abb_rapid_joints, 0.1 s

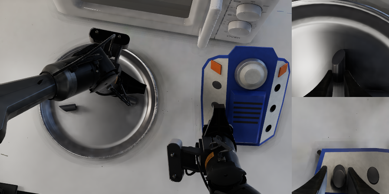R joints 52 84 -25 -66 26 10, 224 -143 64, 55 4 -83, 82 19 55, 24. L joints -33 113 -62 8 39 -39, 294 85 15, 13 -1 -99, -8 -100 0, 12. Camera 83 -32 893, 22 4 -98, 18 -98 0
T_ROB_R: MoveAbsJ [51.6,83.9,-24.6,-65.9,26.3,9.6], vmax, fine, tool0;
T_ROB_R: g_MoveTo 23.7;
T_ROB_L: MoveAbsJ [-33.4,113.0,-62.0,7.5,38.6,-39.5], vmax, fine, tool0;
T_ROB_L: g_MoveTo 12.4;

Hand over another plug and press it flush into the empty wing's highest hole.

T_ROB_R: MoveAbsJ [52.4,81.1,-24.3,-62.7,28.0,6.6], vmax, fine, tool0;
T_ROB_R: g_MoveTo 23.9;
T_ROB_L: g_MoveTo 6.9;
